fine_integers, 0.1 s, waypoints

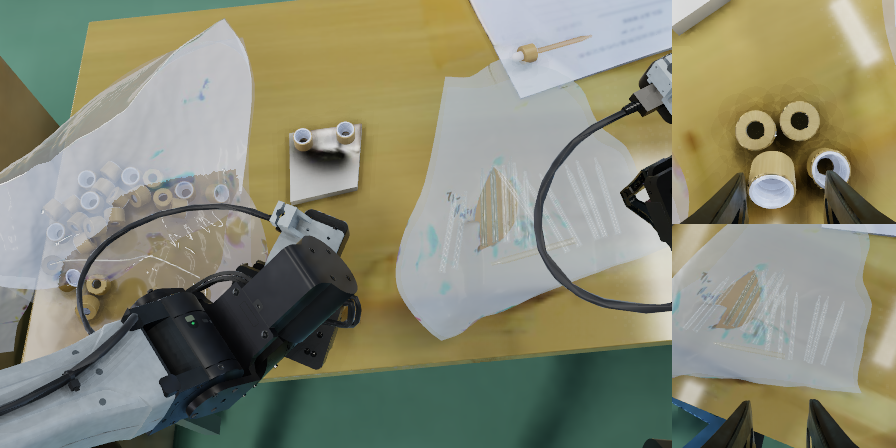R 238 -218 194, 41 25 -88, 49 -87 -1, 28. L 193 70 37, 50 -20 -85, -37 -93 0, 40. Camera 0 1 700, 38 6 -92, 3 -100 -5
23755,-21786,19436,-28226,-7389,-7183,2835,19304,7023,3709,28668,-5492,8295,3961

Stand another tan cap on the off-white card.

23757,-21691,19414,-28259,-7405,-7216,2872,19658,7344,3854,28878,-5307,8371,3958
